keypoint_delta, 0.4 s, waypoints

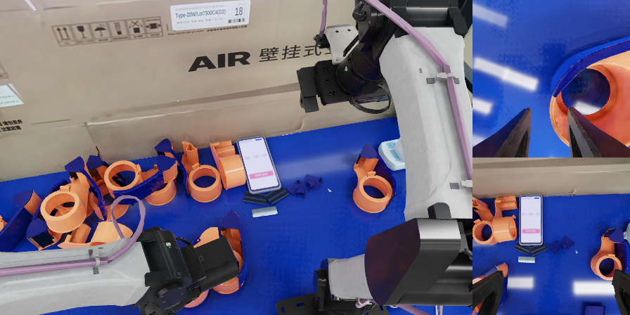R 162 417 442, -11 88 46, 98 1 21, 90. L -123 661 184, -15 97 20, 83 2 55, 29. Camera 733, 0 80 60, 100 0 0

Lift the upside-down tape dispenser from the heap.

L497524507498500501506501505
